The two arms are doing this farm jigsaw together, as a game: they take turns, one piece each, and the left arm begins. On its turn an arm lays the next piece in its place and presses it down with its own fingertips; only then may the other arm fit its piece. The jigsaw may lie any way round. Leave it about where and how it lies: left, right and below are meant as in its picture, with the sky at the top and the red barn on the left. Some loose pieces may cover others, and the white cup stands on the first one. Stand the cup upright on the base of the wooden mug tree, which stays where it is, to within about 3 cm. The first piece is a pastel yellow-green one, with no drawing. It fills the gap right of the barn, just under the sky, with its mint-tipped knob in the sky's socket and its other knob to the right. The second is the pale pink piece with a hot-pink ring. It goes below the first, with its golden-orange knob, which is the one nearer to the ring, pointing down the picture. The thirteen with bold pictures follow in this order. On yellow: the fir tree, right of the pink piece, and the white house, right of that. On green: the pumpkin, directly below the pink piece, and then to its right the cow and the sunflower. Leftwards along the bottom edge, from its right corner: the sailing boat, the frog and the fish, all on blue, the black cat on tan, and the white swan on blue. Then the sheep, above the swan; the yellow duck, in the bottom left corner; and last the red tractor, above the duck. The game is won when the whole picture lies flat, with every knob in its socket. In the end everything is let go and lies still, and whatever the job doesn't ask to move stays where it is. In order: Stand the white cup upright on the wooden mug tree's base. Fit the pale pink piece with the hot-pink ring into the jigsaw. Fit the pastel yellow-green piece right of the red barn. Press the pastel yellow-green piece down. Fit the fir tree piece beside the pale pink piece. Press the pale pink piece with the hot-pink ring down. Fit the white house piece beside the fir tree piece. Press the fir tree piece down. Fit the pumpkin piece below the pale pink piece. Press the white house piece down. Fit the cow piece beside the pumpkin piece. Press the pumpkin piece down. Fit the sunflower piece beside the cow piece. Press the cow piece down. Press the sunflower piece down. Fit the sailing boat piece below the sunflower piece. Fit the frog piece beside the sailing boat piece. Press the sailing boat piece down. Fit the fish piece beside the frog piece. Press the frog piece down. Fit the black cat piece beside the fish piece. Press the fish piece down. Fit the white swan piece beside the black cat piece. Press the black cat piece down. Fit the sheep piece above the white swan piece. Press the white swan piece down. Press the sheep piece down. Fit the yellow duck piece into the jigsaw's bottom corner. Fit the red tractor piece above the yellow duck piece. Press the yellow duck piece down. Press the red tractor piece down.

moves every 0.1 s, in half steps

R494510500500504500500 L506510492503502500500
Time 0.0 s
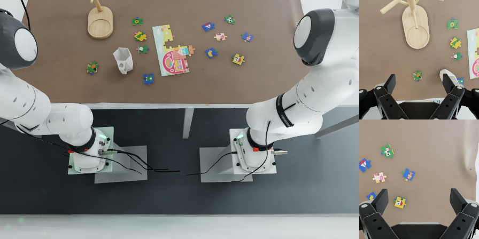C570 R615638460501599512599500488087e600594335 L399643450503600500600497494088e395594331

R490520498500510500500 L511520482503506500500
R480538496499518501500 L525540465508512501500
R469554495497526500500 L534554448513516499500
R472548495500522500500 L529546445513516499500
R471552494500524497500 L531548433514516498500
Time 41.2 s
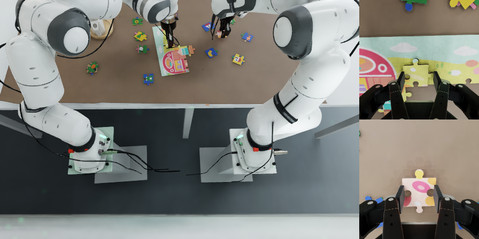C570 R564721450500600500507500400044e591599348 L494727440500600500485500599057e420611361

hold
hold
hold
L500502500
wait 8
L501500501
hold
hold
hold
hold
hold
L501500501501498499490
hold
hold
hold
hold
L500500500
hold
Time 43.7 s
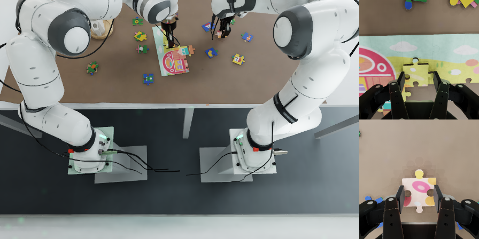C570 R564721450500600500507500400044e591599348 L495727440500600500484500599057e420611361

L499500499
L499500499
L499500499
L499500499500500500514
L499500499500500500510
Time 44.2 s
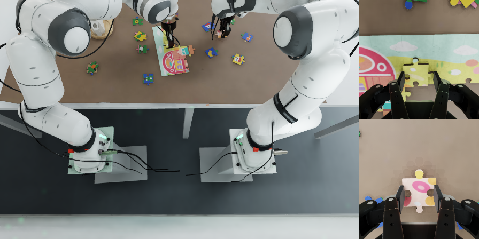C570 R564721450500600500507500400044e591599348 L495727440500600500484500599061e420611361

L499500499500500500510
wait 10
L500488500
L500478500
L493474493
L488470487
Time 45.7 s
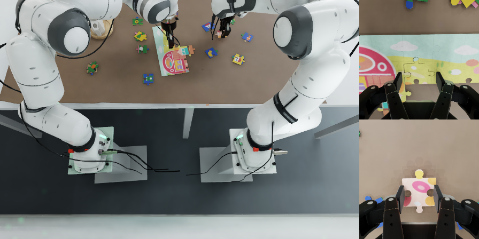C570 R564721450500600500507500400044e591599348 L495726440501600500484500599066e420611361

L488474487499500501460
L485480486499500501460
L485488486499500501460
L485494486498502504473
L485498489500502503490
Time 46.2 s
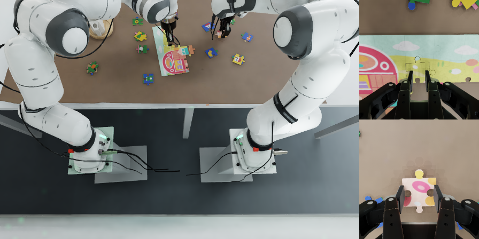C570 R564721450500600500507500400044e591599348 L495726439501600500483500599024e419610360

L488498492
L489500494
L490500495
L492502497
L492502499
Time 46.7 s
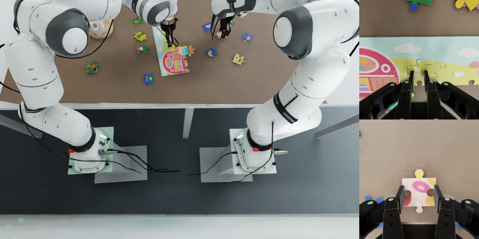C570 R564721450500600500507500400044e591599348 L494727438501600499483501599022e419610360

L492504499
L493506501
L490506498
L489508496
L486510493
L485510492
L484512490
L482512489
L482512489
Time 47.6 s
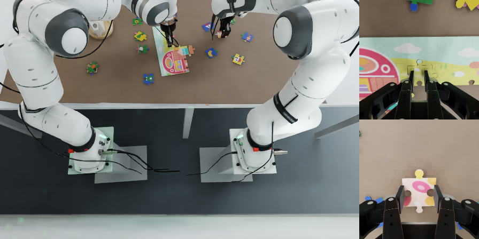C570 R564721450500600500507500400044e591599348 L494727438501600500483500599022e419610360

L482512489e504494489
L482512489e505496490
L482512489
L482512489
L482512489
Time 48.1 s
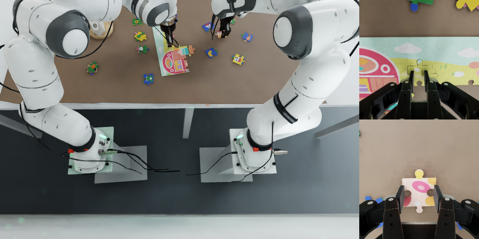C570 R564721450500600500507500400044e591599348 L494727438501600501483499598022e420609359

L482512489
L482512489
L482512489
L482512489
L482512489
L482512489
L482512489
R487496498501498501490 L486498493
R473492497 L489484496
R445490492500496506490 L490470498
R420490491499494508490 L493456501
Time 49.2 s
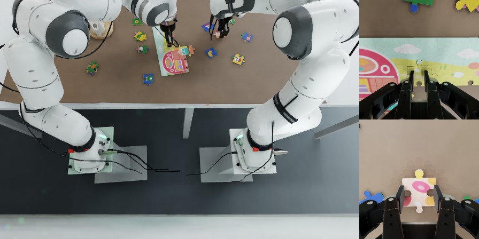C570 R562721450500600500508500400044e590599348 L494727438501600501482499598022e420609359

R428490491499496508490 L494456500
R420490494499496508490 L491456502497506503500
R412492495499498511490 L486460505497510503500
R400492495498498513490 L480464507496514501500
R418494498498498513490 L483468507496512501500
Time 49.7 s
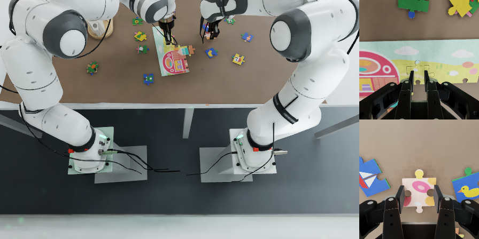C570 R547720447497600501512502401044e588599348 L492723439501600501485499599022e419608357

R415496500496498514490 L475472511496518501516
R409500503496498514490 L465474515497522503516
R399502504496498514490 L459474517497526503515
R388506503496496514490 L443474523497534503500
R384508501495496515490 L430474527496540501500
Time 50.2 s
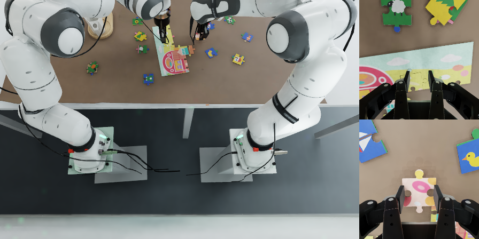C570 R532719445493600502516503401044e585600349 L486722443500600501499499600038e416608358

R406508503495498512490 L439476519497534500500
R416508505495498512490 L434478519497538500516
R422508508495498512490 L430478517499542501516
R432510507495498512490 L422478521499548501531
R440512508495500512490 L416478526499552501517
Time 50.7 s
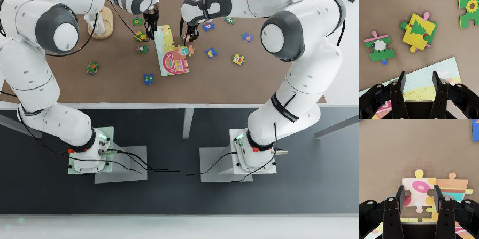C570 R520720444489599501519503402044e582602351 L473721449500600500524500597061e412607358

R456510507495502510490 L416480526499550501515
R467508508495502507490 L426480522497546500500
R474504510495502507490 L448480514499534499500
R477502510495502507490 L460480509499530499500
R478502509495502507490 L469480504500526500500
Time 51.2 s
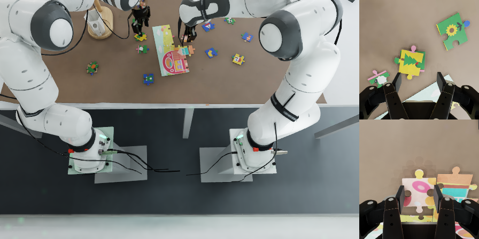C570 R518721444488599501519503402044e581603353 L460721455500600500545500589069e408606359

R480502507495502507490 L471480504500526500500
R481502506497502505490 L479482500500520500500
R487502503 L480482502499516499500
R493502501 L482482500499516499500
L482482500499516499500
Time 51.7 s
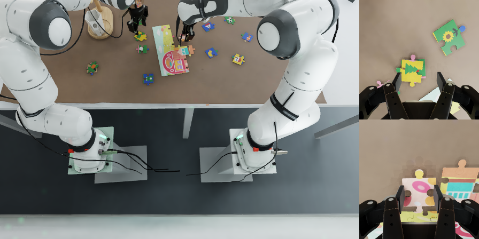C570 R515721445485599500517502401044e581604354 L456721456500600500553500584069e407606359

L483482502500514500500
R503496497 L483482502500514500500
R504496496 L484482500500514500500
R504498496 L487482501500512500500
R504498496 L490482498500510500500
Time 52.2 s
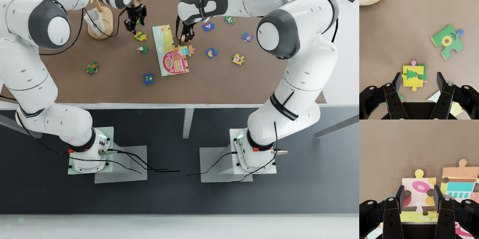C570 R515721445485599499517502402044e581604355 L454721458500600500558500582069e406606359

R503498497 L495482497500508500500
R503498497 L496482496500506500500
R503496497 L498480494
R503496497 L498480494
R503496497 L498482494
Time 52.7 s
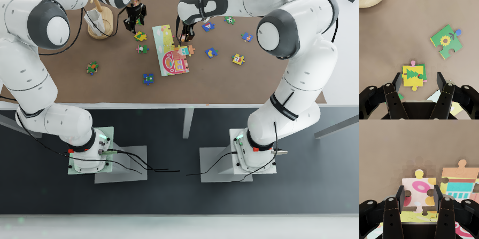C570 R515722445485599499518502402044e581604354 L454720458500600500559500580069e406606359

R503496497 L495488494
R503496497 L495494494
R503498497 L496500496
R503498497
hold
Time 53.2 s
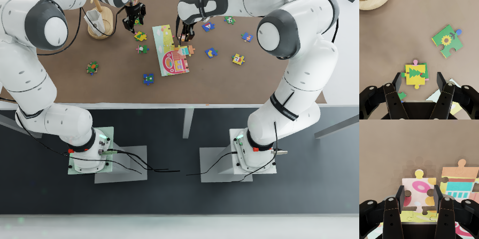C570 R515721445485599499518502402044e581604354 L453719457500600500560500580069e405605358

hold
hold
R503502497
R503502497
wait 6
R492502499500500497490 L503506492
R485504495499500493490 L504514478
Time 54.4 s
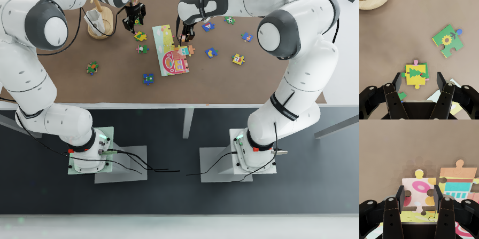C570 R515721444485599499518502402044e581604354 L453719456500600500560501580069e405605358

R471508488501500486490 L505528466
R461510486501500480490 L505536463
R464508492501502480490 L503530470
R465510499503502482490 L503526482
R471514510503504482490 L502520490
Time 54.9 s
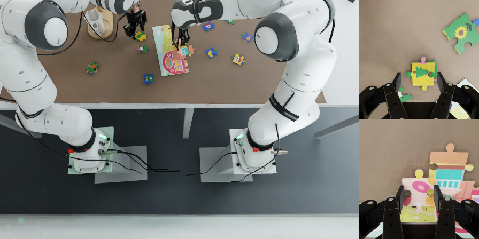C570 R510721439492600499519500402044e578604353 L453725451499600497561502579069e406605358

R476518516503504482490 L502516496504496499500
R479524519502504485490 L503510500504496499500
R480528520502504487490 L504508502504496499500
R484528522502502490490 L504506504506496498500
R489524523502502490490 L504506504506496498500
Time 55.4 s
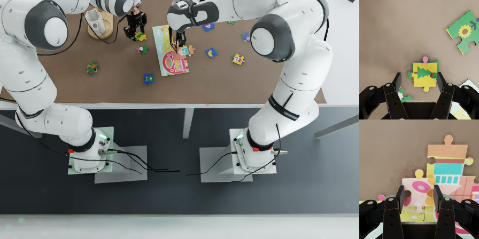C570 R507723438497600499519500402044e576605354 L453726450499600497562502579069e406605358

R491520524503502492490 L504508504504496499500
R493516525503504492490 L503508503504496499500
R493514522502504493490 L503506503
R491514524502504493490 L501506501
R490516522502502493490 L501506501
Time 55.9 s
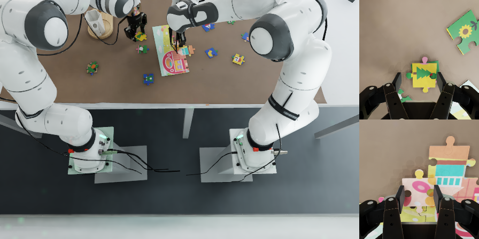C570 R507724439498600499518500402044e575606354 L453727451500600499560501580069e406605358

R490516519503502495490 L500504503
R492514515 L500506503
R496508511 L500504503
R496504511 L500506503
R498502510 L500506503
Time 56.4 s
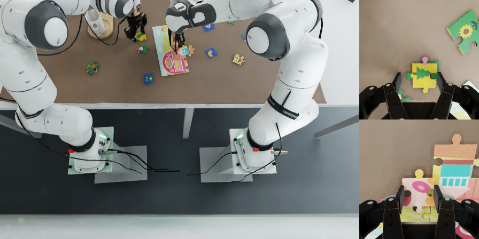C570 R507726440500600499518500402044e574607356 L453727450500600499560501580069e406605358

R497502508 L500504503
R495504507 L501504504
R497506505 L501504504
R498506504 L501504504
R498506504 L500504503
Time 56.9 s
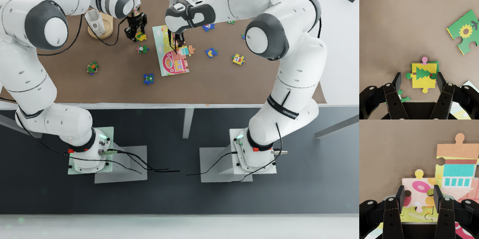C570 R506726440500600500517500402044e574608357 L454727451500600499560500580069e406605357

L500504503
L500504503
hold
hold
hold
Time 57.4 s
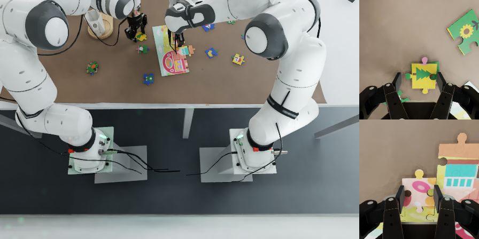C570 R506727441500600500517500402044e573608357 L454728451500600499560500580069e406605358

hold
R500500497500500500514
R500500497500500500511
R500500497500500500511
hold
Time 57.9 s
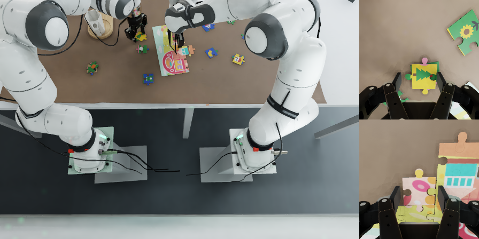C570 R506727441500600500517500402056e573608357 L453728451500600499560500580069e406605358

R501488499 L500500503500500500480
R501478499 L500500503500500500480
R494476500 L501500501500500500480
R487476498 L499502499499500501492
R490480495499500499467 L497502497499500501492
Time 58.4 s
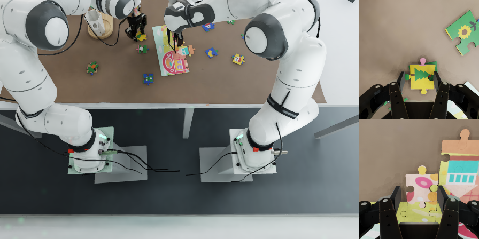C570 R505725442499600501517501402055e573608357 L454728451500600500560500580057e406605358

R495486494496500498467 L499502499499500501492
R502494493496500498467 L499498499
R503498495496500498482 L499494499
R503502495 L499484499
R503506495 L499474499
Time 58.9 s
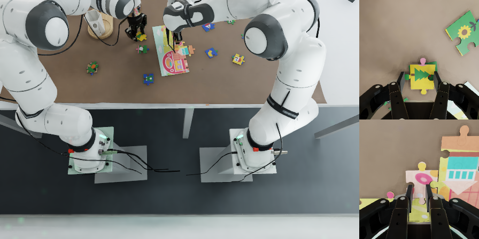C570 R504725442500600501517501402021e573608357 L454728451500600500560500580057e406605358

R503510495 L497464497
R503510495 L499458496
R503508497 L499460493
R503508497 L499466490
R501508499 L498472489
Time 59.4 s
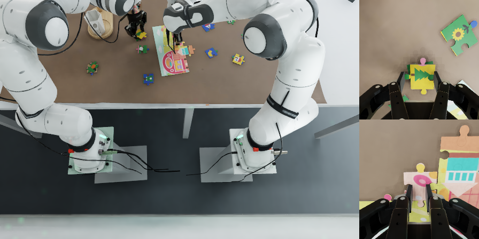C570 R504726441500600500517500402021e573609358 L454725453500600500560500580057e406605358

R501510499 L498476486
R501512499 L497476484
R504514496 L498478486
R506516495 L499484487
R506516492 L501492489
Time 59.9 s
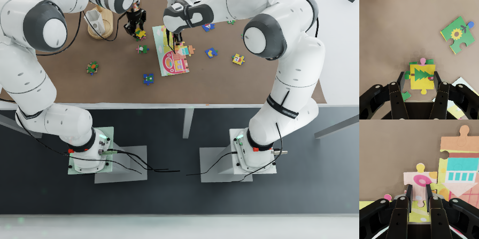C570 R504726441500600500517500402021e573609358 L453722452499600500560501580057e406604356

R509518489 L501502492
R511518488 L501506492
R511518485 L502506496
R511518485 L500504500
R511518485
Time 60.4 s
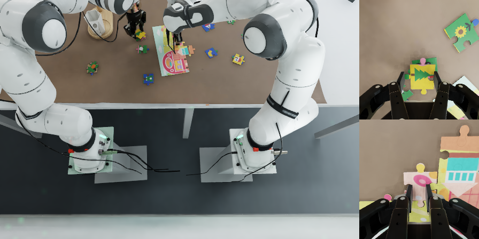C570 R504726441500600500517500402021e573609358 L453722450499600499560502580057e406604355

R511518485 L501500504
R511518485 L500500506
R511518485 L500500506
R511518485 L500500506
R511518485 L501500504
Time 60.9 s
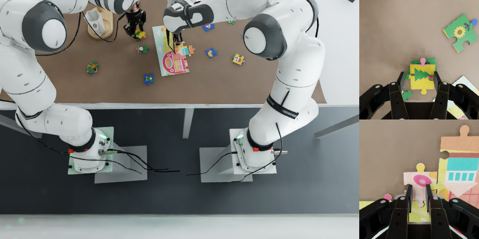C570 R504726441500600500517501402021e573608358 L453722451499600499560501580057e405604355

R511518485
R511518485
R511518485
R511518485
R511518485
R511518485
R508504491 L503498500500504500490
R506490495 L503492500500510500490
R503476497 L508492501500520500490
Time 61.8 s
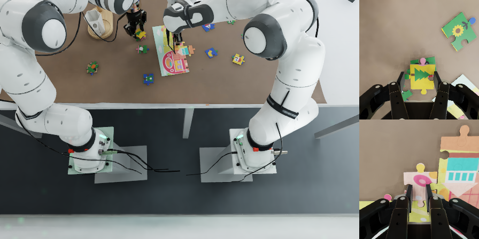C570 R504726441500600501517501402021e573608357 L454722451500600499563501578057e405603355

R501462499 L511490501500528500490
R510458496499492499500 L518490503501538501490
R519456491499486499500 L520488504500544503490
R535460482499472499500 L522490507501550504490
R548466476499462499500 L522490510501552504490
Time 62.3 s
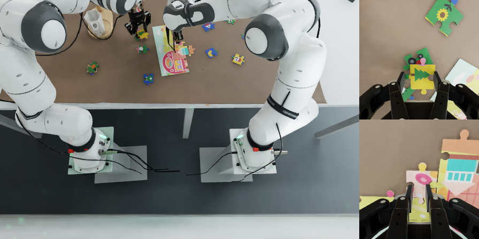C570 R505723441500600501524501403021e574607356 L458721450501600500581500559057e406603355

R566472469497452500500 L521492511502554506490
R575474464497446500500 L518496514501554507490
R576474459499444501516 L516498515502556509490
R572474458499442501516 L517500517502556509490
R569476455500442503515 L519502518501556507490
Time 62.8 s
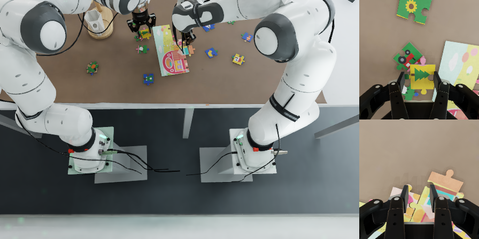C570 R517722438502600500554499416035e578603352 L462719449500600502596499528057e406603355

R567478455498442504500 L522504518501556507490
R567478455498442504500 L521506521501556507490
R567478455498442504500 L521510521501554507490
R564478454498444504500 L523510523501554507490
R562478453498444507500 L524512524501554507490
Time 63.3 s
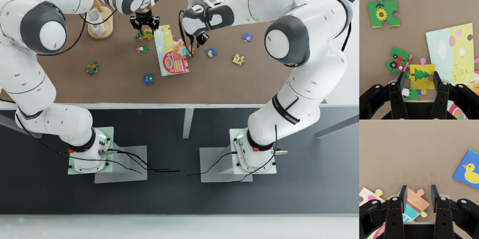C570 R529722433503600500580498440037e583599345 L467718449500600503600500493057e407604355

R561478454498444507515 L524510524501556507490
R562478456498444507515 L524510524502556506490
R562478456500444506515 L524510524502556506490
R562478456500444506500 L525510526502556506490
R562480456500444506500 L528510526504554504490
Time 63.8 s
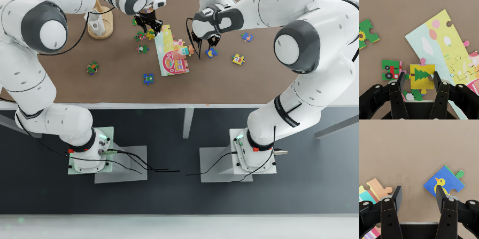C570 R540722428502600500596498472052e587595338 L471718449500600504591502458057e407605357

R562480456500444506500 L528510526504554504490
R564480457500444506515 L528512526504554504490
R565480459500444506515 L529512527505556503490
R566478460500444506515 L529512527504556502490
R565478462500444506500 L529512527504556502490
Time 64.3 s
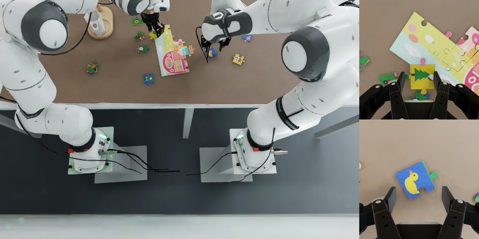C570 R550721424502600499600498504067e589593331 L475718449501600506573503432057e407605358

R563480460500444506500 L529512527504554502490
R562480461500446506500 L531512529504554502490
R562480461501446507500 L531512529504554502490
R562480461502444506500 L531512529504556502490
R563480460502444506500 L532512528503556500490
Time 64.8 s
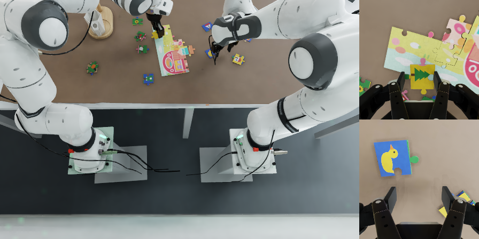C570 R563721419502600499591498542067e592592324 L480718449504600506541504409057e407607360

R562480459502444506500 L532512528503556500490
R562480459500444506500 L532512528503554500490
R562480461500444506500 L532512528504554499490
R560482463502446506500 L532512528503554500490
R559482464502446506500 L532512528503554500490
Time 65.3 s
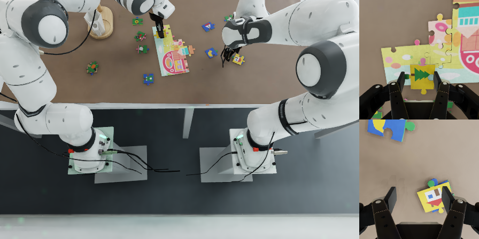C570 R575721414502600499571500570067e595591317 L485718449507600506507505400057e406608363

R555482465502450506500 L532512528503554500490
R550482466501454504500 L531512526501554499490
R541482471503462503500 L530512525501554499490
R536482474503466503500 L528512523500554500490e503534540
R528482478504472502500 L528512523500554500490
